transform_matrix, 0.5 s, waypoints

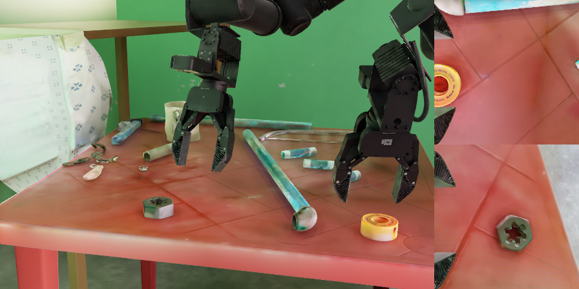R 529 -12 63, 24 27 -93, 72 -69 -1, 77. L 273 201 58, -10 -35 -93, -96 27 0, 81. Camera 701 937 373, -21 -94 -26, -98 22 0
right matrix: 0.651 0.719 0.243 0.529 0.667 -0.694 0.270 -0.012 0.363 -0.014 -0.932 0.063; gripper: 0.077
left matrix: -0.250 -0.963 -0.102 0.273 -0.896 0.270 -0.351 0.201 0.366 0.004 -0.931 0.058; gripper: 0.081

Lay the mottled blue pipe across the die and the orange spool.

right matrix: 0.377 0.926 -0.024 0.434 0.925 -0.374 0.068 -0.098 0.054 -0.048 -0.997 0.081; gripper: 0.073
left matrix: -0.156 -0.984 -0.091 0.314 -0.852 0.180 -0.491 0.136 0.500 0.001 -0.866 0.076; gripper: 0.076
